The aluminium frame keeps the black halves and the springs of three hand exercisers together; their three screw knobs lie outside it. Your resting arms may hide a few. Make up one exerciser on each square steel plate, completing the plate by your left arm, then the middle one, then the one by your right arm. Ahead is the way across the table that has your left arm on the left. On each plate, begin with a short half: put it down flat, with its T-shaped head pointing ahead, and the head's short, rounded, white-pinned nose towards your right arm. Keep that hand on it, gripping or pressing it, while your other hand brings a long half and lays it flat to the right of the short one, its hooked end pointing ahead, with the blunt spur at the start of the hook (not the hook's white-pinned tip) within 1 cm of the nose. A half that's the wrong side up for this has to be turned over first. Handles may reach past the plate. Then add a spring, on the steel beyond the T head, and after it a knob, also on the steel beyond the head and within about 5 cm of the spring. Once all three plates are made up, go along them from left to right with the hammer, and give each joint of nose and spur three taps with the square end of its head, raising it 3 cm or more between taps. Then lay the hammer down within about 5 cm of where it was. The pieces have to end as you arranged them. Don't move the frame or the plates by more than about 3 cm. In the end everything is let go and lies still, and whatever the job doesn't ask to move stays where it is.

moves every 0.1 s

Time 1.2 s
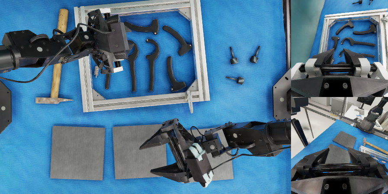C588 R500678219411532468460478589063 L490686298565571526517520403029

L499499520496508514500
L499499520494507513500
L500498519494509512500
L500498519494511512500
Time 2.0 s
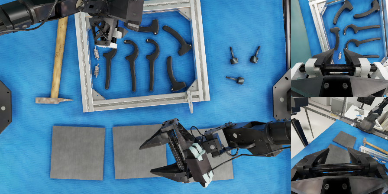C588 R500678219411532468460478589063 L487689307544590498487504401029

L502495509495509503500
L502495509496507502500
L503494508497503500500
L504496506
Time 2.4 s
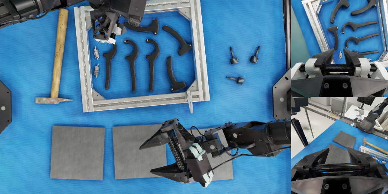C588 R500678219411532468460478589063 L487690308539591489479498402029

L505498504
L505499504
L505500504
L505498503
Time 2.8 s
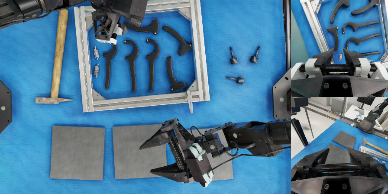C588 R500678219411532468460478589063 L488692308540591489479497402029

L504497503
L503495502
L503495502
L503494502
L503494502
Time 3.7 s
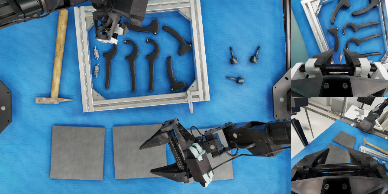C588 R500678219411532468460478589063 L488692309540591489479498402029

L501496502
L500497501
L500498501
L500498501
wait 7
L505510499
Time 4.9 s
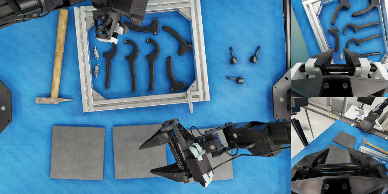C588 R500678219411532468460478589063 L489692309541591490479498402029

L509520499
L510526498
L509528496
L509524494
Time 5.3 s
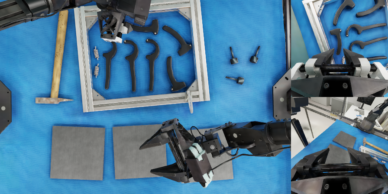C588 R500678219411532468460478589063 L491697310542590491481499402029

L507522493
L506519493
L505517494
L505517493
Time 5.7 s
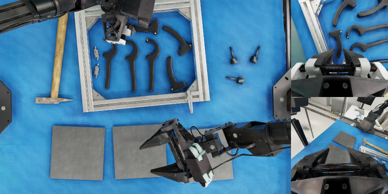C588 R500678219411532468460478589063 L493701310542590491481499402029

L504517494
L505516494
L504514493
L502512493
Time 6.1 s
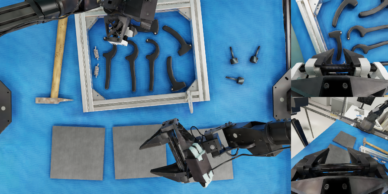C588 R500678219411532468460478589063 L494703310542590491481499402029

L502509493
L501509494
L500510494
L501509494
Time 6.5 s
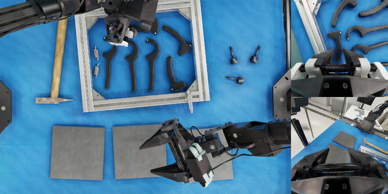C588 R500678219411532468460478589063 L494704309542590490480499402029

L500507495
L500504498
L499503499
hold
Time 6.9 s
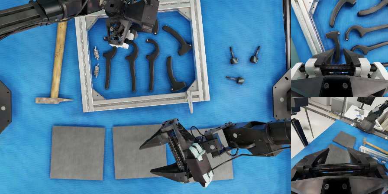C588 R500678219411532468460478589063 L494705308541591490479498402029

hold
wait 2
R501500502499502499465 L500500500500499500471
R502499505497504497465 L500500500500499500471
R501499510495506494479 L500500500500499500485
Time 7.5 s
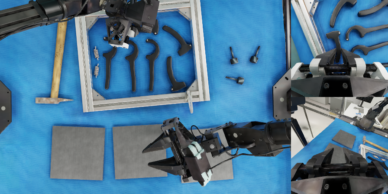C588 R501679221411535470462481590031 L495705309541591490480499402016

R500495513493508492500 L499500499500500501485
R500494519492511490500 L500500499500500501485
R500495523492512489500
R500495524492512489500 L501491500500500499490
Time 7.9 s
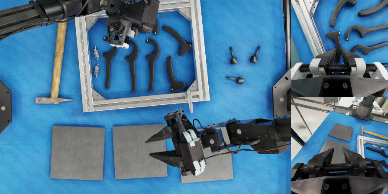C588 R502680228414546478471493596029 L494705309541591491480499402016

R499494525491513490500 L502481501500501498490
R498494525491513490500 L502468500
R498494524491513490500 L502454502
R498494523491513490500 L496453497501495499490
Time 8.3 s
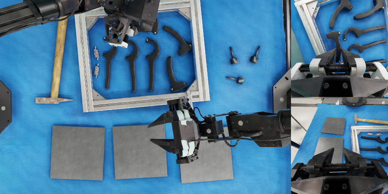C588 R503682237419557486487506599029 L494698308540591489480497402016

R498494523490514491500 L490457491501491501490
R498493521491513492500 L482472479500488502490
R498492520491513492500 L476484471500486503490
R497492515493510495500 L479492474500488503490
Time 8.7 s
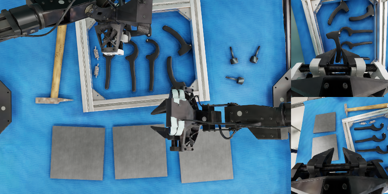C588 R504683245426567493505516599029 L489689300538592494497495400016

R496492514493509496500 L479495474501489503490
R496491514494509496500 L477498472501488503490
R496491515493509495500 L476498469501488502490
R497495516493510494500 L476498467501488502490
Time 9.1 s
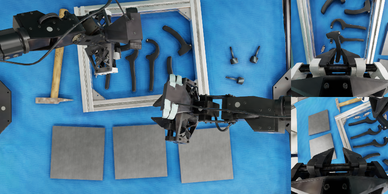C588 R505683251432573495519523595029 L481689290535594500514495401016

R497497516494510494500 L476499466501487502490
R497498516495510493500 L476500466501487502490
R497499516494509493500 L477501466502488502490
R497498516494509494500 L477501467502488502490
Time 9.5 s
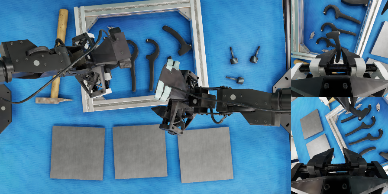C588 R506685257439579498533528590029 L474689277531595506533495406016

R497496517493510494500 L478501467502488502490
R497497516493510494500 L479501466502488502490
R497496516493510494500 L479502465502488502490
R497496516493511494500 L479502466502489502490
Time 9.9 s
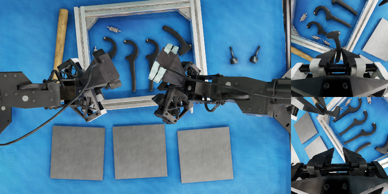C588 R507685263447585499548531582029 L468689264528595512550496413016

R497496516493511494500 L480502466503489502490
R497497516492511494500 L480502466503488502490
R497497517492510494500 L481503465503488502490
R497497517492510494500 L483503465503488502490
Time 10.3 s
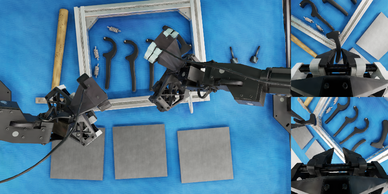C588 R508686268454589497560533573029 L463689252525595517563498422016

R497495517493511495500 L485504465504488502490
R497496516493511495500 L487504465504488502490
R497496516492510494500 L489503465504488501490
R497496516492510494500 L490502465504488500490
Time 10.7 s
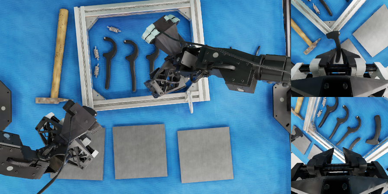C588 R509687274463593494573533559029 L458689236520595524577500437016

R498496517492511494500 L490502464504488500490
R497495517492511495500 L492501463505488500490
R497495517492510495500 L492501463505488500490
R497495516492510495500 L493501464505488499490
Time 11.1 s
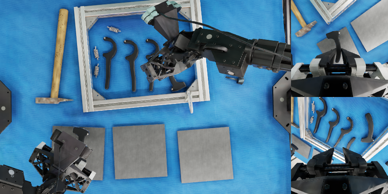C588 R509688280470595489584531545029 L454689222516594530587501451016

R498495517492510494500 L494505464505487499490
R497495517492511494500 L494509464505486499490
R498496516492510494500 L495510466504487499490
R498495518491511494500 L496518470505487498490
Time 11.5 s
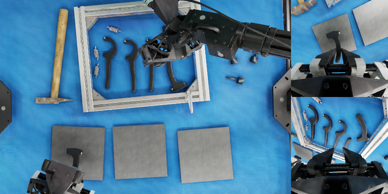C588 R510689286478596483592527530029 L452692209512593536594500467016

R498495520490511494500 L497524475505487498490
R498495517492509495500 L498521484504491499490
R498495517492509494500 L500516493503495499490
R498494518490510493500 L501513498503498499490
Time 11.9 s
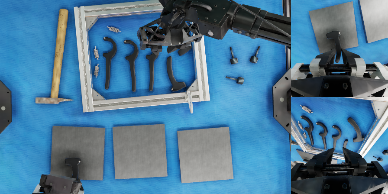C588 R511690292485595475597520515029 L451698203509591540597500478016

R497494513493508496500 L502509501
R497494512493507497500 L501509503
R497494509492506496500 L499512505502500501490
R496494507494505497500 L499510506
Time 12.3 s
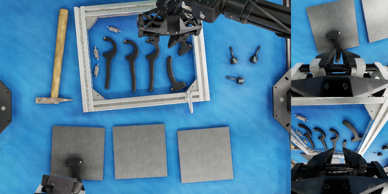C588 R512690295488594467599514506029 L451701202510591540598499478016

R497493506497503499500 L501506504
R496493503 L503504503501500500490
R496496500 L503503503
R496499498500500501500 L503502503
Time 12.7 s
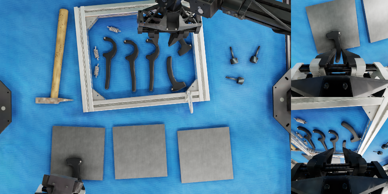C588 R512691297489593465599512502029 L451702202509591540598500478016

R496500498 L502502503
R497502496 L502502503
R497502495 L502502503
R498500495 L502502502
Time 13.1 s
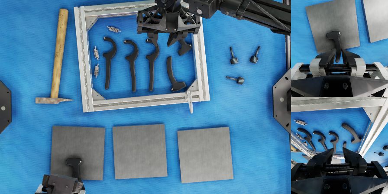C588 R512692297489593465599513502029 L451702202509591540598500478016

R499498496 L502502503
R499497496 L502502503
R498496496 L502502503
R498496496 L501501502
R498496496 L502500502
R498496496 L501501502
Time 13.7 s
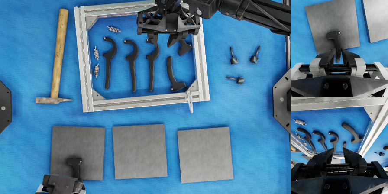C588 R512693296489593465599512502029 L451702202510591540598499478016

R499497498 L501501502
R499497499 L501501502
R499497500 L502500502
R499497500 L501501502
R499497500 L501501502
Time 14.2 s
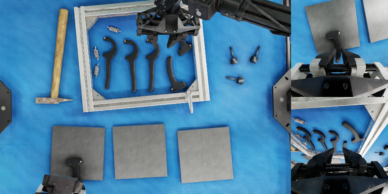C588 R512692296489593465599513502029 L451702202510591540598499478016

R500498501 L501501502
L502500502
L501501502
L501501502
L502500502
R497513502 L501500502
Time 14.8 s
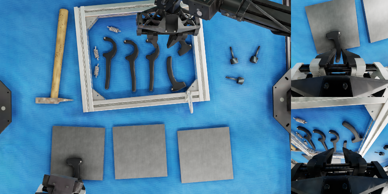C588 R511692296488593465599513502029 L451702202510591540598499478016

R494522503 L501501502
R493529504 L501501502
R494528504499501499500 L501500502
R494521503 L501500502
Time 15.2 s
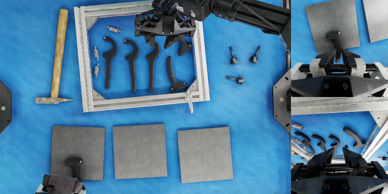C588 R510699296488593465599513501029 L451702202510591540598499478016

R496517501 L501501502
R497515499 L501501502
R498514498 L501501502
R500515496 L501500502
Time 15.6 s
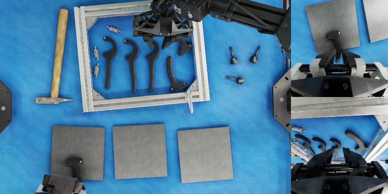C588 R509702297487593466599514501029 L451702202510591540598499478016

R502516495 L501500502
R502516495 L501500502
R503516495 L501500502
R503513495 L501500502
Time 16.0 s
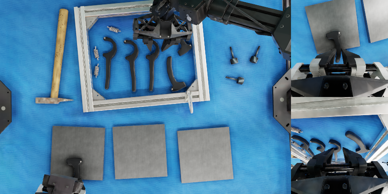C588 R509705296487593466599514501029 L451702202510591540598499478016

R502510497 L501500502
R502509497 L501501502
R502508497 L501501502
R503508498 L501501502
R503508498 L501500502
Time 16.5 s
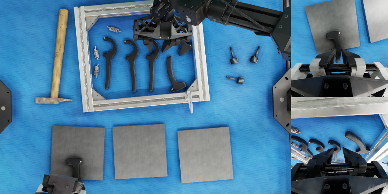C588 R509706295487593465599514501029 L451702202510591540598499478016

R502506499 L501500502
R501504499 L501501502
R500502499 L501500502
L501500502
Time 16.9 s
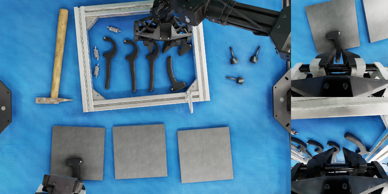C588 R509707295488593465599513501029 L451702202510591540598499478016

L501501502
L501500502
L501500502
R501500501500500499471 L501500502
R501500501500500499471 L501500502
R501500501500500500485 L501500502
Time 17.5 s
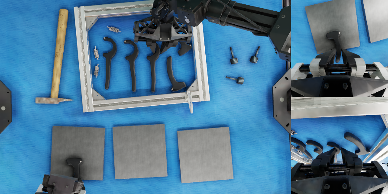C588 R509707295489593465599512501015 L451702202510591540598499478016

R499500501500500500486 L501500502
R499499501500500500486 L501500502
R499491501500500501490 L501501502
R498481502501500502490 L501501502
R498469503502500503490 L501500502
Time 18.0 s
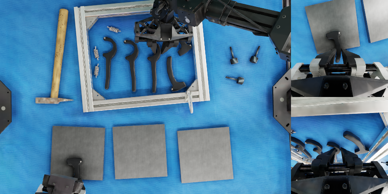C588 R510706294490593464599512502015 L451702202510591540598499478016

R496456505503501504490 L501500502
R493460498502501504490 L501500502
R490468491502500503490 L501500502
R486481478501499502490 L501500502
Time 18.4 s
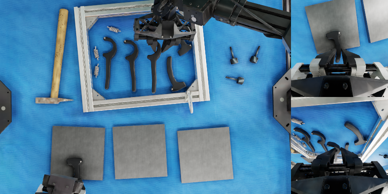C588 R509697292489593465599513502015 L451702202510591540598499478016

R482488467 L501500502
R483490469500498502490 L501500502
R482492469 L501500502
R480495469 L501500502
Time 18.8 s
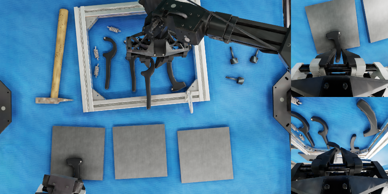C588 R504696281490593464599512504015 L451702202510591540598499478016

R477496466500500501490 L501500502
R476496462 L501500502
R477496461500499501490 L501500502
R477496463 L501500502
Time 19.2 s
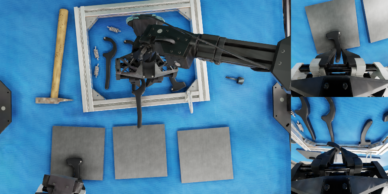C588 R498696268490593464599512505015 L451702202510591540598499478016

R478496463500499502490 L501500502
R477496463 L501500502
R478496463500499502490 L501500502
R477495463
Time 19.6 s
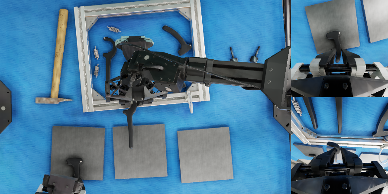C588 R492696254491593464599512506015 L451702202510591540598499478016

R477495463500499502490 L501500502
R478494463 L501500502
R478495462500498501490 L501500502
R476496463 L501500502
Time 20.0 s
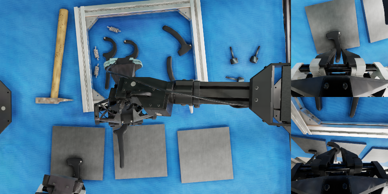C588 R485696241491593464599512508015 L451702202510591540598499478016

R476497463 L501500502
R471498468500499502490
R468500472 L501500502
R469500478
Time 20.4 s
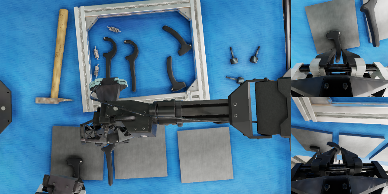C588 R476698230492593464599512509015 L451702202510591540598499478016

R474498484 L501500502
R477497488 L501500502
R479496491 L501500502
R482495493 L501500502
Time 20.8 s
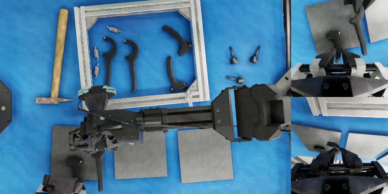C588 R470700226492593464599512509015 L451702202510591540598499478016

R487497495 L501500502
R491498495 L501500502
R494498495499500501490 L501500502
R495498495
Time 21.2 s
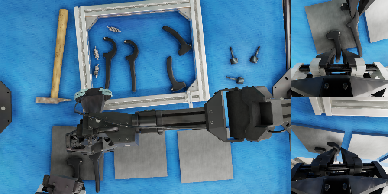C588 R468702225493593464599511509015 L451702202510591540598499478016

R494498495
R494498495 L501500502
R494496495
R495493496 L501500502
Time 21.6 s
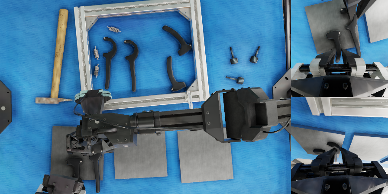C588 R468704224493593464599511510015 L451702202510591540598499478016

R495490497 L501500502
R495490498
R495490498 L501500502
R495490498
R496492498
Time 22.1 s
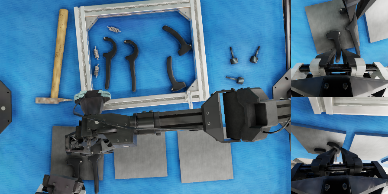C588 R467704224492593463599512509015 L451702202510591540598499478016

R498494499 L501500502
R498495500 L501500502
R499495500 L501500502
R499496500 L501500502
R499496500
R499496500 L501500502
R499496500 L501500502
R500497500 L501500502
R500497500 L501500502
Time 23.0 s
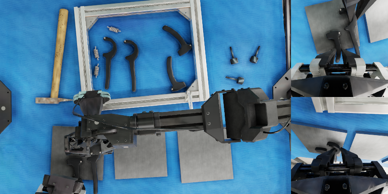C588 R466703223492593463599513509015 L451702202510591540598499478016

hold
L501500502
L501500502
L501500502
R499506498501501499490 L501500502
R499510496
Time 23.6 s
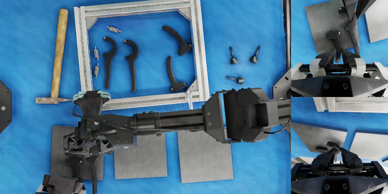C588 R466702223491593464599513508015 L451702202510591540598499478016

R498514495500501498490 L501500502
R499518496 L501500502
R501520498500501497490 L501500502
R497513500 L501500502
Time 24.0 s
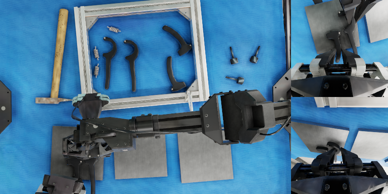C588 R465703222491593464599513507015 L451702202510591540598499478016

R493508500500501500490 L501500502
R495508500 L501500502
R499511500 L501500502
R501513501 L501500502
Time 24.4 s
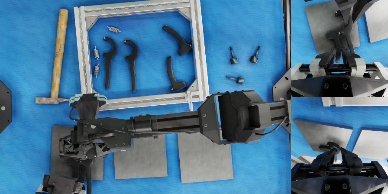C588 R463701221489592464599515506015 L451702202510591540598499478016

R501513501 L501500502
R502513500
R502513500
R501510501
